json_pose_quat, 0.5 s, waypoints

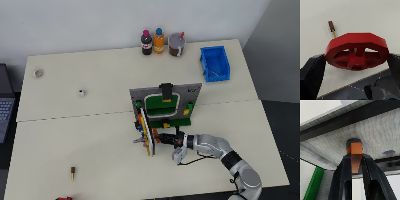R 325 -15 184, 27 94 -20, 39 8 92, 11. L 133 357 71, 81 -30 -50, -34 -94 0, 74. Camera 79 22 1017, 44 -2 -90, -8 -100 -2
{"right": {"position": [0.325, -0.015, 0.184], "rotation": [0.027, -0.241, -0.736, -0.632], "gripper": 0.011}, "left": {"position": [0.133, 0.357, 0.071], "rotation": [0.087, 0.853, -0.151, 0.491], "gripper": 0.074}}

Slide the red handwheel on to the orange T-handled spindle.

{"right": {"gripper": 0.000}, "left": {"position": [0.169, 0.310, 0.097], "rotation": [-0.086, 0.731, -0.276, 0.619], "gripper": 0.061}}
